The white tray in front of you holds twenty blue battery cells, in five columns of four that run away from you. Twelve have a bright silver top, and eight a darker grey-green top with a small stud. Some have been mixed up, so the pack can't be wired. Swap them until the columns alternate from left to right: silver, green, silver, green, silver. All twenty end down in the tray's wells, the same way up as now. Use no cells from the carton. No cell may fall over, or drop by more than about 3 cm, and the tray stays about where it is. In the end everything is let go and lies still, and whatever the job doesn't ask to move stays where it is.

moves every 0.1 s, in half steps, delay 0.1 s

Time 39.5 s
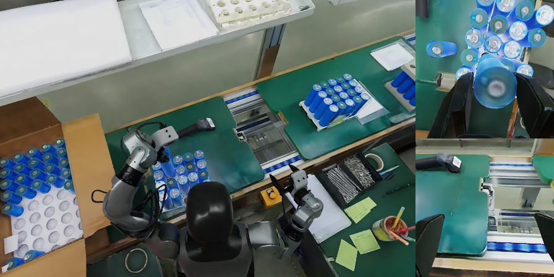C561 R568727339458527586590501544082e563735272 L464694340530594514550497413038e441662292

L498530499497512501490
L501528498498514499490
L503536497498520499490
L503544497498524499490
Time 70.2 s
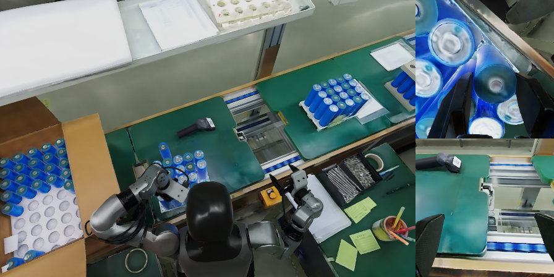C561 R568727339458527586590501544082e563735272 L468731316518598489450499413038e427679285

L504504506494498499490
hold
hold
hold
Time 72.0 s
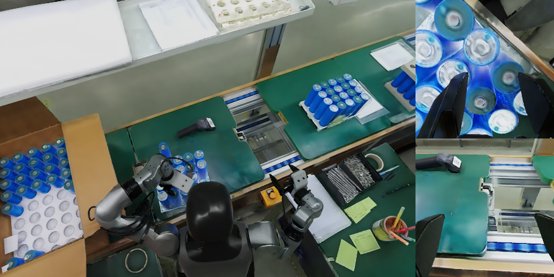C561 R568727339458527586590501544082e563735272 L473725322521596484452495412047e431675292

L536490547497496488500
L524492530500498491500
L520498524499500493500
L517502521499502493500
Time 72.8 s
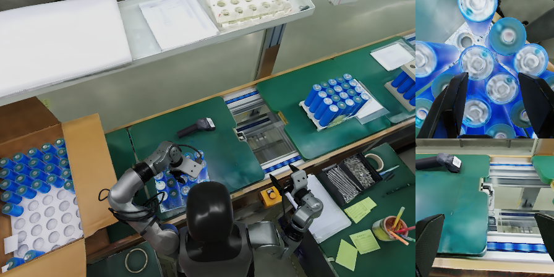C561 R568727339458527586590501544082e563735272 L481725331529594479452495413047e438675303

L510502516
L510502516500500496500
L507502510
L504500506
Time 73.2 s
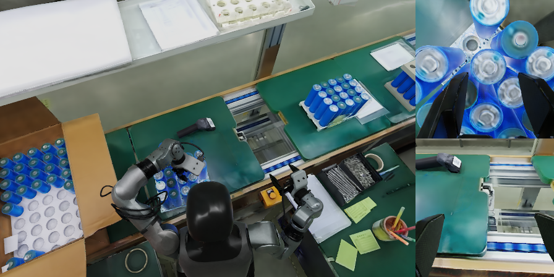C561 R568727339458527586590501544082e563735272 L483726333530593478451495413047e440674305

hold
hold
hold
hold
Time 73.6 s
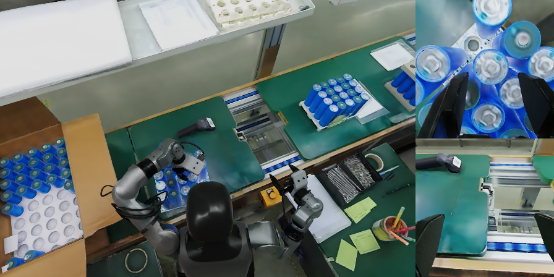C561 R568727339458527586590501544082e563735272 L484726334530593479451496413047e441674305

L505516498
L511532496
L512538492
L510536493
L503524497
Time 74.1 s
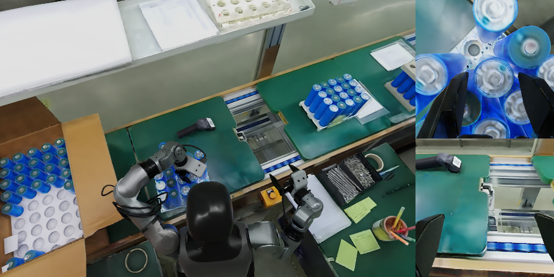C561 R568727339458527586590501544082e563735272 L486730333531592478451496413047e441675306

L501512498
L497506501501500503475
L496506500501500503475
L496504500501500503486
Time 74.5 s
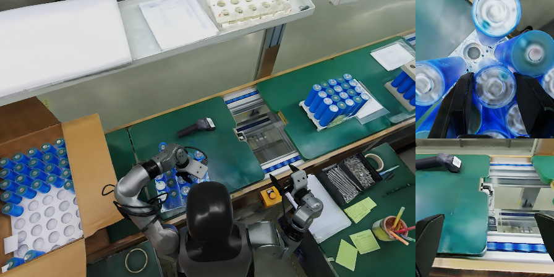C561 R568727339458527586590501544082e563735272 L487732332532592478450497413037e441676307

L496504500501500503486
L496504500499500502486
L496490500
L496476500
L497448503499490502490
L499420502500480500490
L504410502501468498490
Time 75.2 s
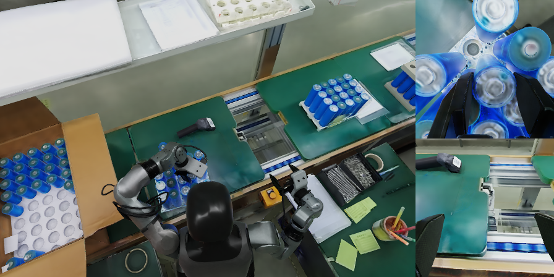C561 R568727339458527586590501544082e563735272 L485728333530593479453495412038e441674306

L508414501502464496490
L507420499500462496490
L508422497500460496490
L505422498500458496490
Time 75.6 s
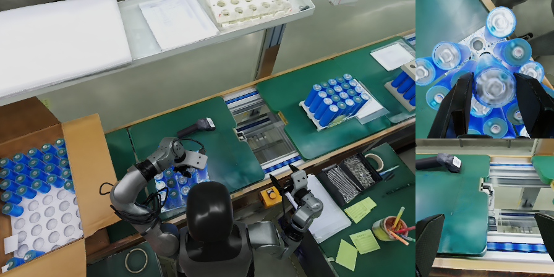C561 R568727339458527586590501544082e563735272 L485715334533594487473496404038e442668301

L504422500500460496490
L504422500500460496490
L506422501500460496490
L506430501500466496490
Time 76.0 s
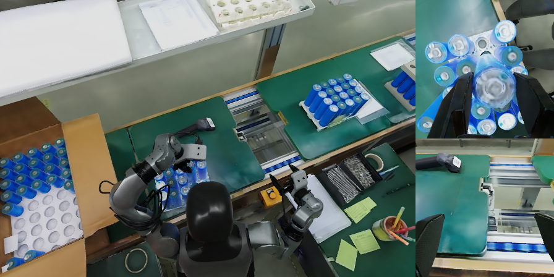C561 R568727339458527586590501544082e563735272 L485703334535594496498497400038e445662298

L506438501500472496490
L504460500500484496490
L502476501502492496490
L512488503
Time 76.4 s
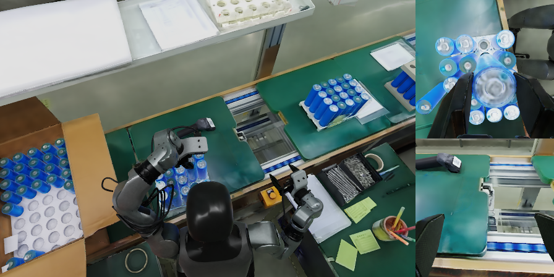C561 R568727339458527586590501544082e563735272 L486695335535594500512496401038e448658296

L522488505503496497490
L530488507
L532488508502500495490
L530488507502502495490
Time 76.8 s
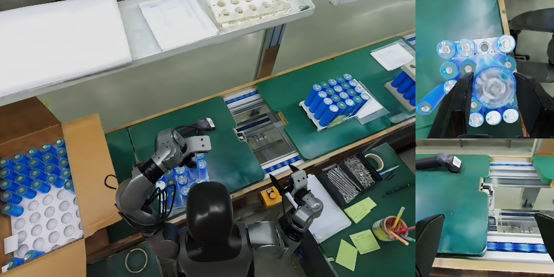C561 R568727339458527586590501544082e563735272 L489694335535594501514496401038e451658297

L525490507
L522490505
L519490506
L519490506502502496490
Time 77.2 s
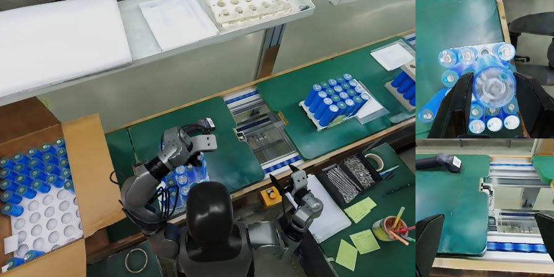C561 R568727339458527586590501544082e563735272 L493694336535594501513496401038e454657299

L519490506
L514490504
L508490501
L504490500
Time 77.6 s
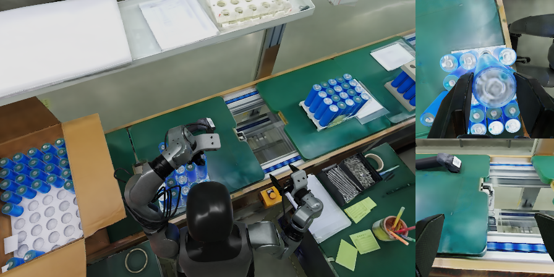C561 R568727339458527586590501544082e563735272 L495694337535594501513497401038e456657300

L504490500
L504490500
L504490500
L503492499
L503494499
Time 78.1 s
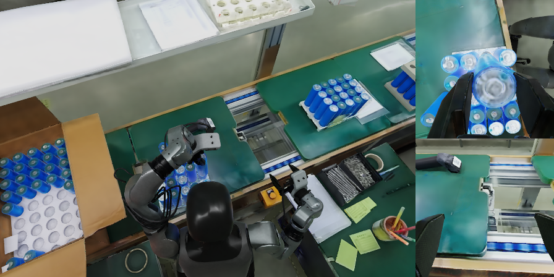C561 R568727339458527586590501544082e563735272 L496694337536593501513497401038e456657300

L503496499
hold
hold
hold
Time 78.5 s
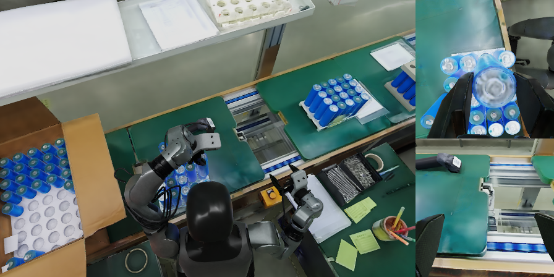C561 R568727339458527586590501544082e563735272 L496693337536593501512497401038e456657300

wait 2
L504506500498502505490
L512512499496506509490
L509518500497508507490
L500524504500508504490
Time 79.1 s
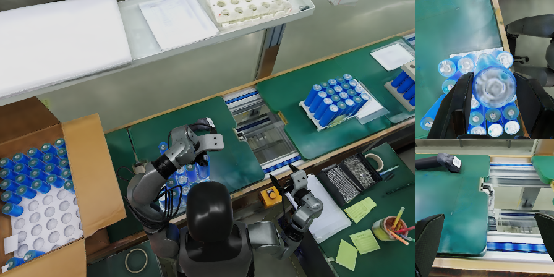C561 R568727339458527586590501544082e563735272 L498694336534594499509496401038e458657300

L496528505499510502490
L497528501499514502490
L500530500499518502490
L500534500499518502490
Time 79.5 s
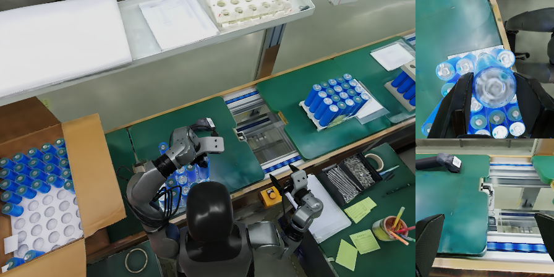C561 R568727339458527586590501544082e563735272 L498698336533594496503495400038e457658302

L496550498502528501490
L495562498504536500490
L494570495507542499490
L497570492507544499490
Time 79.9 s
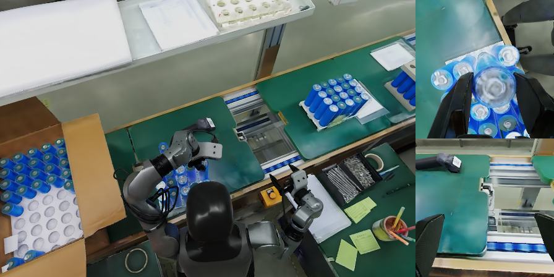C561 R568727339458527586590501544082e563735272 L497707336532594491487495401038e453662304

L498568490510544498490
L500564491510542498490
L498546495510530498490
L500538496507522499490
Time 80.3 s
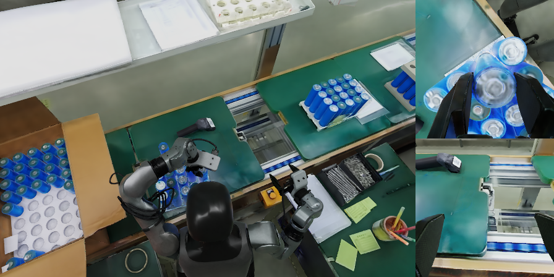C561 R568727339458527586590501544082e563735272 L496718334532594488464500407038e448668306

L499534497507516499490
L500534496505512498490
L502528496505510498490
L502524496505510498490
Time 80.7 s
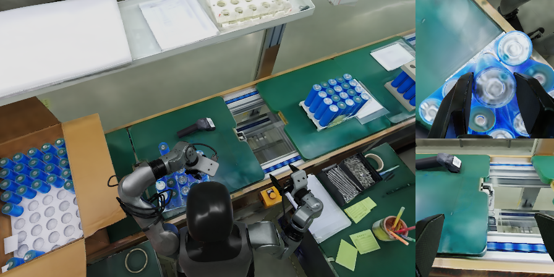C561 R568727339458527586590501544082e563735272 L495724334532594489457504410038e446670307

L502522496503508499490
L501520498503508499490
L502520496503508499490
L502520496503508499490
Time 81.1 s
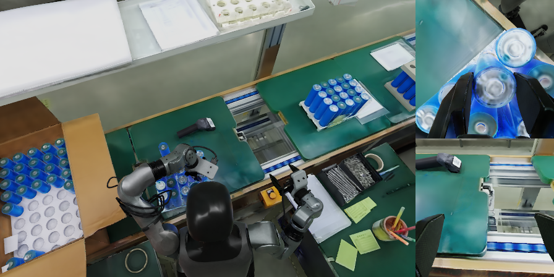C561 R568727339458527586590501544082e563735272 L495727334532594490453506412038e445672307

L502514496
L501508498
L503504499
L503504499
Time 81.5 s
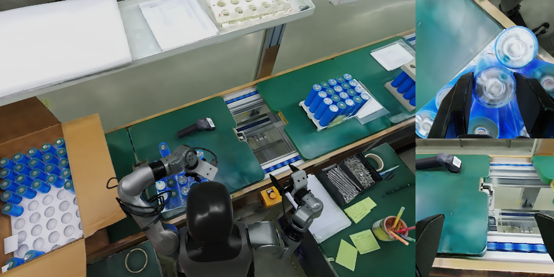C561 R568727339458527586590501544082e563735272 L495729334532594490452507413038e445672308

L501504498
L501504498
L503502497
hold
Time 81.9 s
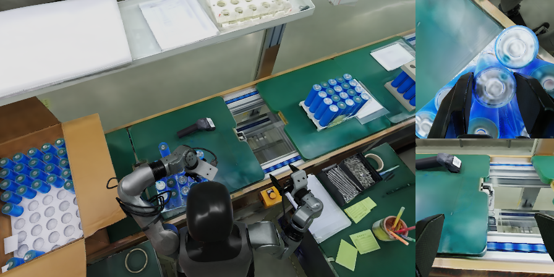C561 R568727339458527586590501544082e563735272 L495729334532594490451507413038e445673308

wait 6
L498504499
L499508497503500499490
L500508496
L498506495
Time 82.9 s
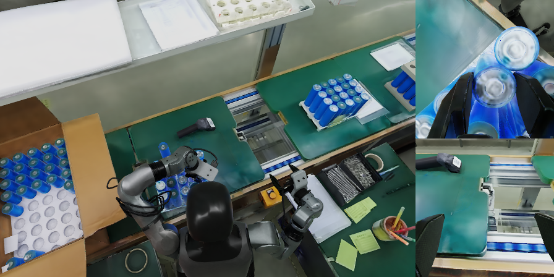C561 R568727339458527586590501544082e563735272 L496730333533594490451508413038e445673308

L494502493
L493502492
L493502492497500503490
L494500493
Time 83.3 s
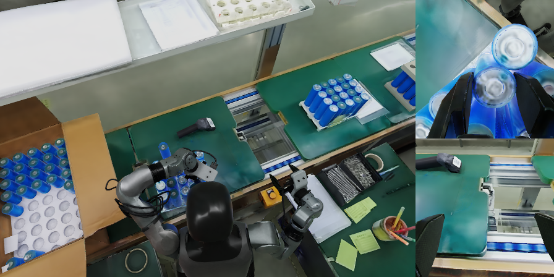C561 R568727339458527586590501544082e563735272 L495730332533594491451509413038e444673307

L494500495494500504490
L494500495493500506490
L494500495490500507490
L494500493488500508490
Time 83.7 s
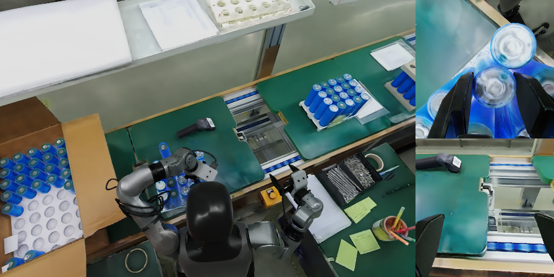C561 R568727339458527586590501544082e563735272 L495730332532594490451507413038e444673307

L495502496489500506490
L496504498489500506490
L499506502489500506490
L500508504489498506490
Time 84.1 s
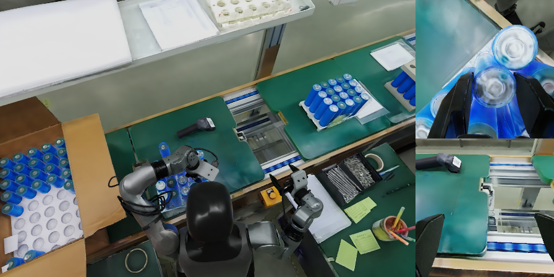C561 R568727339458527586590501544082e563735272 L495730333530595487450503413038e446673309

L499506506491498505490
L499506506492498503490
L500506509492500503490
L502508510492500503490
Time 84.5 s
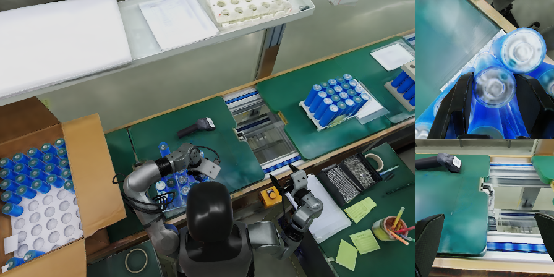C561 R568727339458527586590501544082e563735272 L496731334527595483451499413038e449674311

L499504506
L497502503
hold
hold
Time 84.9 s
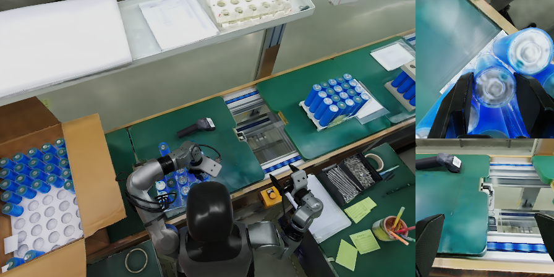C561 R568727339458527586590501544082e563735272 L497732335527594480450496413038e450675312

hold
hold
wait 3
L500498500500500500514
L500498500500500500511
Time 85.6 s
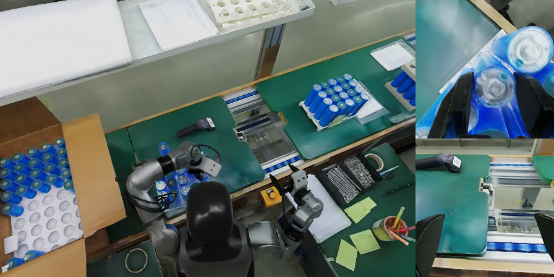C561 R568727339458527586590501544082e563735272 L496732335526594480450495413039e450675312

L500500500500498500507
hold
hold
hold
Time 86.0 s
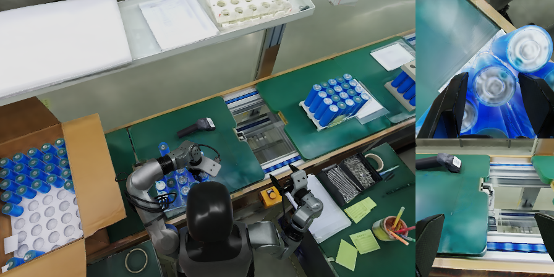C561 R568727339458527586590501544082e563735272 L496732335526594480451495413047e450675312

L502482501
L502466501503498499500
L493460506502482496500
L484464510499468497500
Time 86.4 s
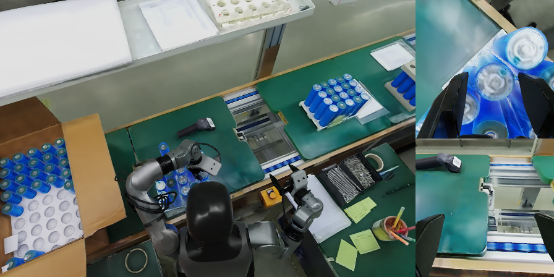C561 R568727339458527586590501544082e563735272 L496728336527595482452497412047e450673311

L476480515495460496500
L471492520495456496500
L464500526497454497500
L460502526499454497500
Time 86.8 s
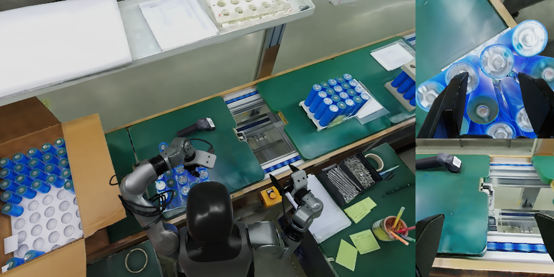C561 R568727339458527586590501544082e563735272 L492725339533594488474497404047e447671308

L450500532499456497500
L444500536498456495500
L439500543498456495500
L436502544498456495500
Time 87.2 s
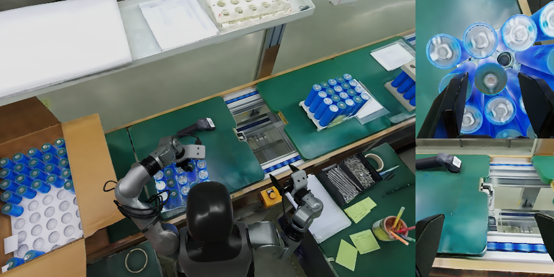C561 R568727339458527586590501544082e563735272 L483724345537593498500497400047e443672306

L435504543498456495500
L435504543498454495500
L435506543500454496500
L435504543500454496500
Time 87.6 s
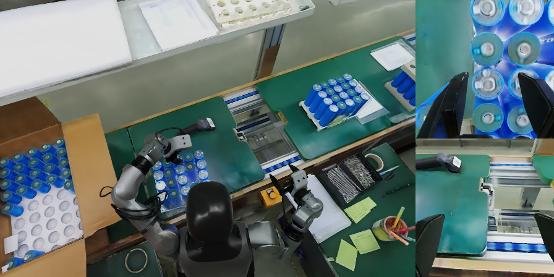C561 R568727339458527586590501544082e563735272 L472723353540591508527497404047e440674304

L439504538500454496500
L444504536500454496500
L448506532500456496500e497518507
L454506530499460497500e497518507
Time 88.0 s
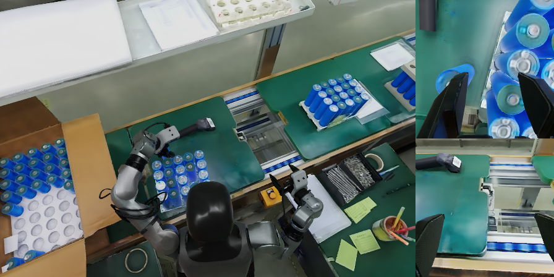C561 R568727339458527586590501544082e563735272 L462723360538590520551497414047e440675305

L466502522501470498500
L471506520502476501500
L481516513502484501500
L482522510500486500500
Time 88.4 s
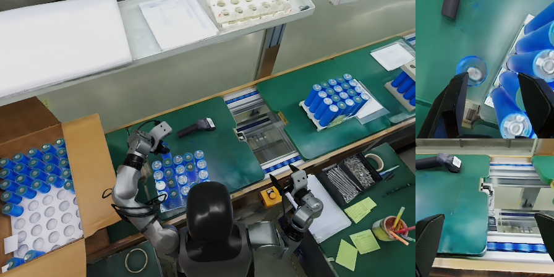C561 R568727339458527586590501544082e563735272 L456724364535590527566497425047e439677306

L490518507501490498500
L489518506501488498500
L489516506499488497500
L489516506498490499500
